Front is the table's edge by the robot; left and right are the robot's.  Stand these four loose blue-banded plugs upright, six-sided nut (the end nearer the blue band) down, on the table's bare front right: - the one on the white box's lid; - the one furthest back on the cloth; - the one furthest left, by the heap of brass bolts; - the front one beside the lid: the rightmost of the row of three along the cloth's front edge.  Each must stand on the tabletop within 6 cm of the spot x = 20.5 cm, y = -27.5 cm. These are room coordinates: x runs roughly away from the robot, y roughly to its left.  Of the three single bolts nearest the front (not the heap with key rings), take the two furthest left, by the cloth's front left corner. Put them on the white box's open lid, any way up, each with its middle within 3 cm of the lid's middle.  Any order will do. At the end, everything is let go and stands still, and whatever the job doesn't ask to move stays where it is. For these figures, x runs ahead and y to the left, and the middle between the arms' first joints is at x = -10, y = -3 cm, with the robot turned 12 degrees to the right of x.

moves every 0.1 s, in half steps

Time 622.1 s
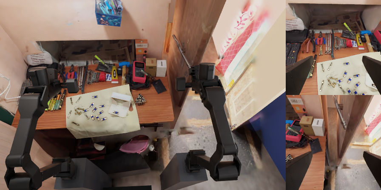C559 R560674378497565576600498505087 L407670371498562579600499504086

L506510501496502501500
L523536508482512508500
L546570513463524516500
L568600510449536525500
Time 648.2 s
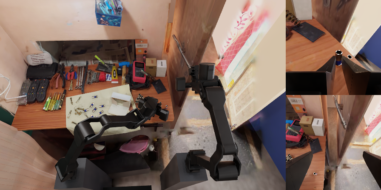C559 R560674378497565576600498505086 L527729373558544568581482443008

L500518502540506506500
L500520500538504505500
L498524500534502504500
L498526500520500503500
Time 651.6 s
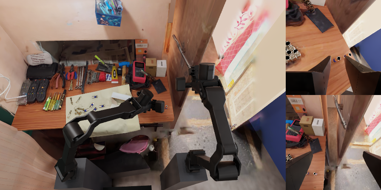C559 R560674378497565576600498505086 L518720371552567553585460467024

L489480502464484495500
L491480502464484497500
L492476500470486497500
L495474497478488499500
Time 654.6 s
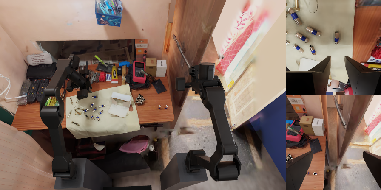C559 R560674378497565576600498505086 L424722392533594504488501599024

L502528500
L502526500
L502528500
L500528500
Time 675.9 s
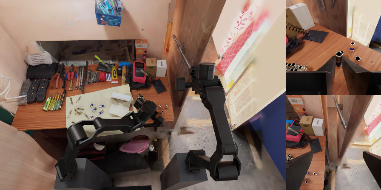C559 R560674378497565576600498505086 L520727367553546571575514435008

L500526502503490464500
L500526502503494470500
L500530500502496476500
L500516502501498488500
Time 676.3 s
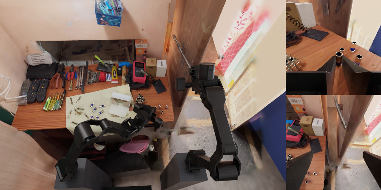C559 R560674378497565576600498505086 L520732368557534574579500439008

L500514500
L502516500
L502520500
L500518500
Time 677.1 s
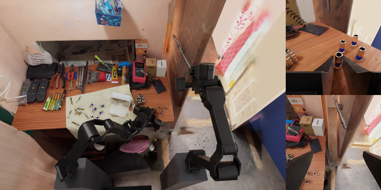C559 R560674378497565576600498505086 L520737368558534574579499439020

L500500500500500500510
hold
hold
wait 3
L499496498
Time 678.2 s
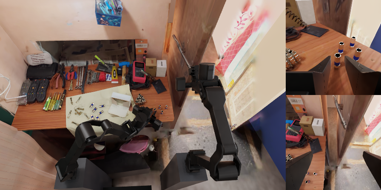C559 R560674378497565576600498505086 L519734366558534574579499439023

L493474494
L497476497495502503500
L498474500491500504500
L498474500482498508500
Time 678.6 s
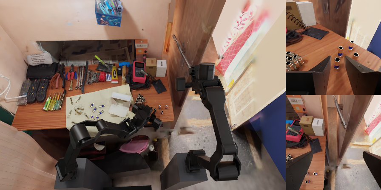C559 R560674378497565576600498505086 L518729365557539572579499439023

L500472498472498512500
L500474498468496515500
L500472498468494515500
L499472498468492513500
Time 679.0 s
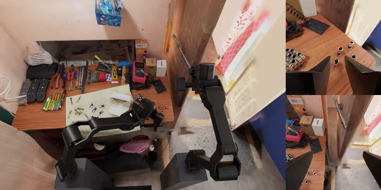C559 R560674378497565576600498505086 L518724365549559564582494443023

L496474499468492515500
L499474498468490515500
L498474500468488515500
L499476498475490510500
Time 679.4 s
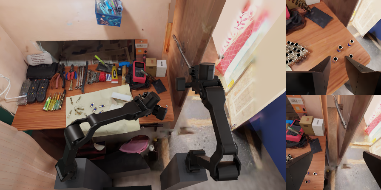C559 R560674378497565576600498505086 L518719365538576552586491450023

L499476498484494508500
L500486498493498504500
L500492502
hold
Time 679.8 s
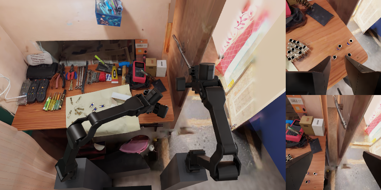C559 R560674378497565576600498505086 L518716364535580549587491452023

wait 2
L488500507498496500500
L453508524491486502500
L405514543485472503500
L357520556479456501500
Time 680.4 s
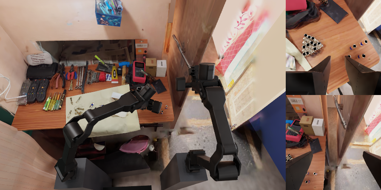C559 R560674378497565576600498505086 L505718371528584548593489465023

L318526555473444500500
L286528541467432498500
L269528518466426498500
L262532488464420495500
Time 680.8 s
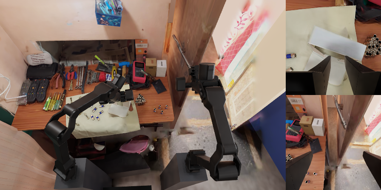C559 R560674378497565576600498505086 L461723378507593537598486515023

L271530459465416493500
L290528433465416492500
L317524413467420490500
L349520402470424489500
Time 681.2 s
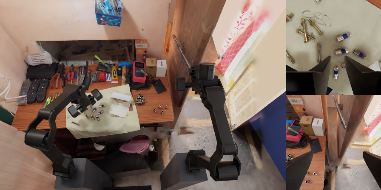C559 R560674378497565576600498505086 L420727364497599515572491569023

L384518402474432490500
L414516411478442490500
L443512431485456492500
L471506458491474496500
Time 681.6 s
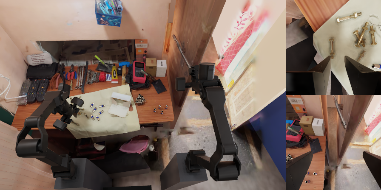C559 R560674378497565576600498505086 L404730348500600501542499591023

L490500483496490499500
L497500495
hold
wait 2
L500510500
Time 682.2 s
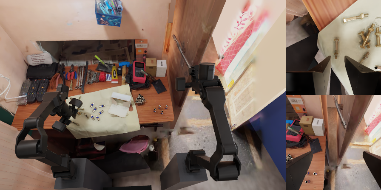C559 R560674378497565576600498505086 L403730347500600500539500592023

L500518500
L498522500
L498522501
L498524501
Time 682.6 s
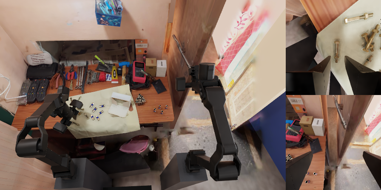C559 R560674378497565576600498505086 L403734347500600500539500592023

L498524501
L498524500
L500522500
L500514500
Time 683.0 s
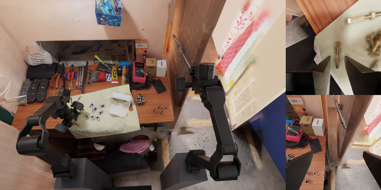C559 R560674378497565576600498505086 L403738347500600500539500592023

L501512502
L500514500
L500512500
L500508500
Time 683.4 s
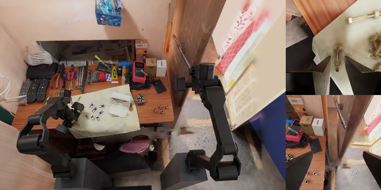C559 R560674378497565576600498505086 L403741347500600500539500592023

L502504500500500500495
L500502500500500500495
L500500502500500500492
L500500502500502500493
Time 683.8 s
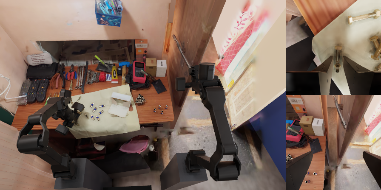C559 R560674378497565576600498505086 L403741347500600500539500592011

L500500502500500500493
L500500500500500500495
L500500500500500500495
hold
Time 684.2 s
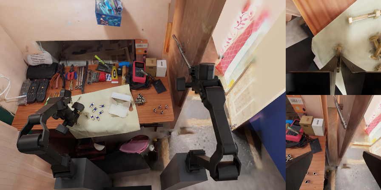C559 R560674378497565576600498505086 L403741347500600500539500592004

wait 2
L500494500500500500506
L500490500
L500482500
L500476500
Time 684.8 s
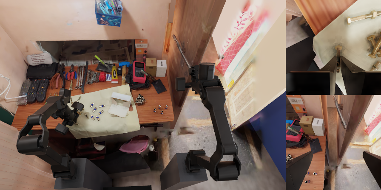C559 R560674378497565576600498505086 L403739347500600500539500592004

L500474500
L500476500
L500478500500502500500
L500478500
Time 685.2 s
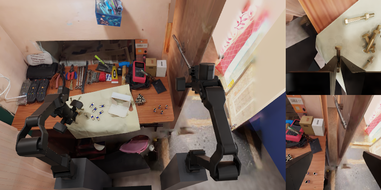C559 R560674378497565576600498505086 L403734347500600500540500592004

L500488500
L500496500
hold
hold
L507498506500506500500
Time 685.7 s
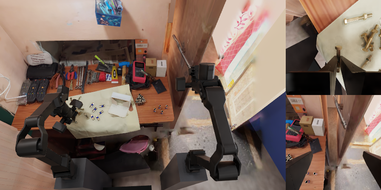C559 R560674378497565576600498505086 L403733347500600500540500591004

L521490524502522500500
L546482546502544500500
L573476563500562500500
L599472569500576502500
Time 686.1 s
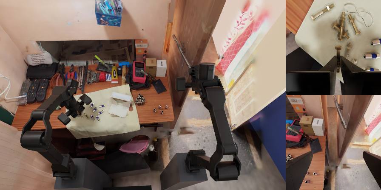C559 R560674378497565576600498505086 L414729357500600500568500574004

L619472568501586502500
L640476560502594500500
L651480547502594500500
L654484529500590500500
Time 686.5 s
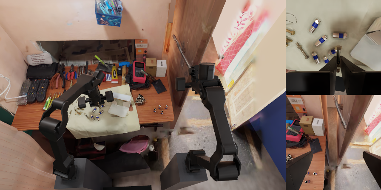C559 R560674378497565576600498505086 L442725368500600501598499518004

L645488512500582502500
L626494499500570502500
L598496493502554500500
L559498494502532500500
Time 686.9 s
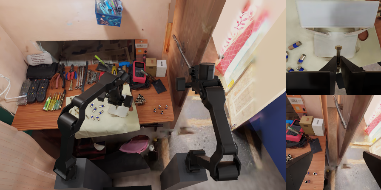C559 R560674378497565576600498505086 L466724368501600500596499474004

L523500497500512500500
hold
hold
hold
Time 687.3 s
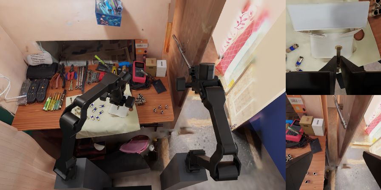C559 R560674378497565576600498505086 L467725368500600500596500471004

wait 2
L500510502
L500522500
L498528500
L500528500
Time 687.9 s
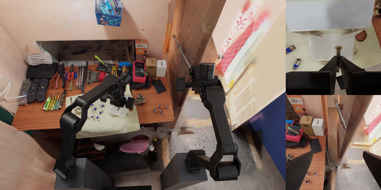C559 R560674378497565576600498505086 L467728368500600500596500471004

L500528500
L500528500
L498528500
L500528500
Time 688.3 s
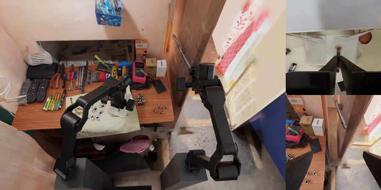C559 R560674378497565576600498505086 L467734368500600500596500471004

L498518500
L498516500
L500518500
L498514501
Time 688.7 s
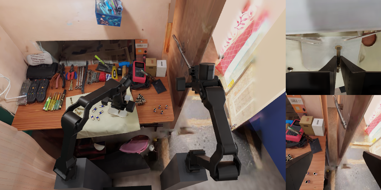C559 R560674378497565576600498505086 L467737368500600500596500471004

L500512500
L500514500
L498514500
L498510500
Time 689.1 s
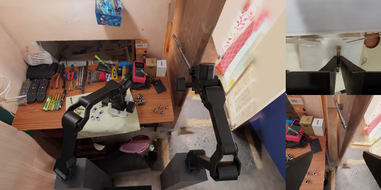C559 R560674378497565576600498505086 L467739368500600500596500471004

L500506500500500500520
L500502500500500500520
L498500500500500500512
hold
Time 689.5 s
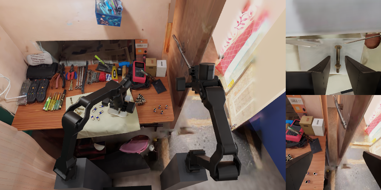C559 R560674378497565576600498505086 L467740367500600500596500471024

hold
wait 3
L500494500
L500490500
L500480500
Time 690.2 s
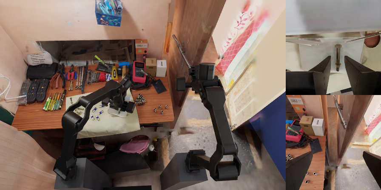C559 R560674378497565576600498505086 L467739367500600500596500471023

L500474500
L502476500500504500500
L500480500
L500482500500506500500
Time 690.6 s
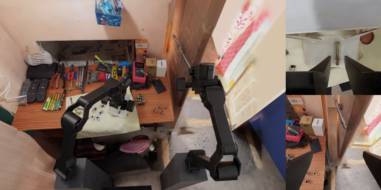C559 R560674378497565576600498505086 L467734367500600500595500470023

L500482500502506500500
L500490502
hold
hold
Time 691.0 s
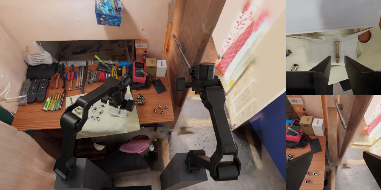C559 R560674378497565576600498505086 L467733368500600500595500467023

hold
L488498505
L453496517500498500500
L405496526500494500500
L359494530500492500500
L332494523500492500500
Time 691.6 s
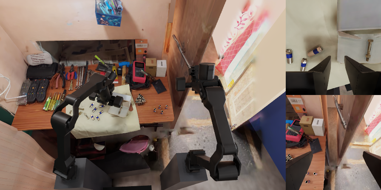C559 R560674378497565576600498505086 L446731373500600500596500471023

L315494507500490502500
L310496487500490502500
L319498467501490502500
L341500453500490502500
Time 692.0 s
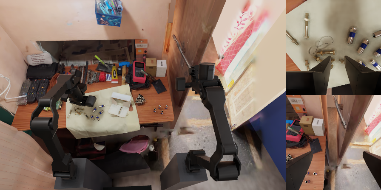C559 R560674378497565576600498505086 L409730370500600500598500479023

L371502446500492500500
L404500454500494500500
L445502470
L482500488
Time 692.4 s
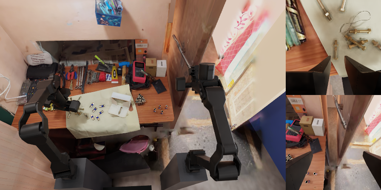C559 R560674378497565576600498505086 L392730362500600500598500482023

L499502496
hold
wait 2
L500508500
L498518500
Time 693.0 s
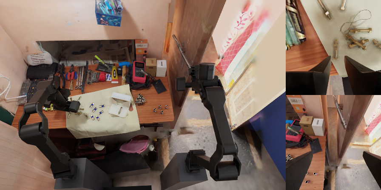C559 R560674378497565576600498505086 L392731362500600500598500482023

L498524501
L498524501
L498522501
L500522500
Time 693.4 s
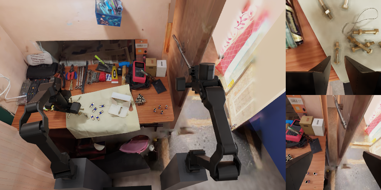C559 R560674378497565576600498505086 L392735362500600500598500482023

L500524500
L500526500
L500516500
L500512500
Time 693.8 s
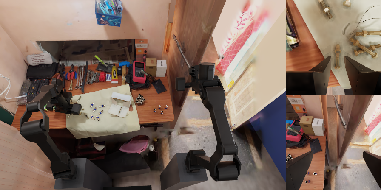C559 R560674378497565576600498505086 L391739362500600500598500482023

L500512500
L500514498
L499510498
L500504500500500500495
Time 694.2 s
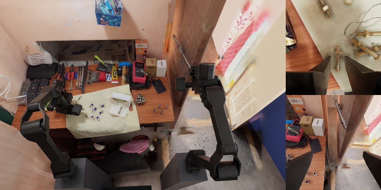C559 R560674378497565576600498505086 L392741362500600500598500482022

L500502500498500500495
L500500500500500500492
L500500500500500500493
L500500500500500500493
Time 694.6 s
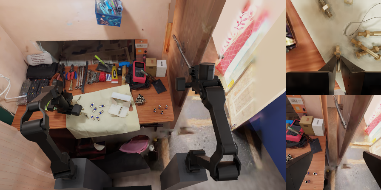C559 R560674378497565576600498505086 L391741362500600500598500482005

L500500502500500500495
L500500500500500500495
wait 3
L500496500500500500506
L500490502
